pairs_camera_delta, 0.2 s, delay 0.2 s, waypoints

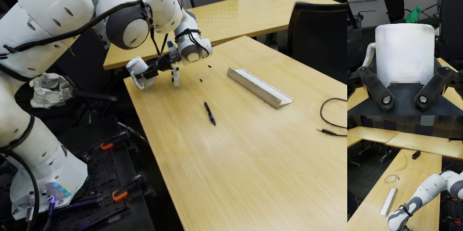R -165 -198 970, -93 27 23, 1 -63 78, 86. Camera 556, -18 -73 -66

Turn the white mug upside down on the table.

position x=+3 y=+6 z=+14 rotation rx=+3.1 ry=-1.3 rz=+0.2 grip=-40
